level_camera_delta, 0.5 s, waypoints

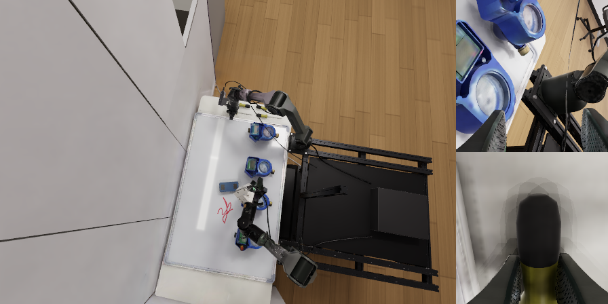R 29 1271 579, -1 100 1, 19 -1 98, 19. L 134 1039 115, 30 41 86, 54 -82 20, 43. Camera 1288, 0 97 24, 100 0 0

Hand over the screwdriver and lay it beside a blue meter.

R500451487502490503481 L500500500500500500499
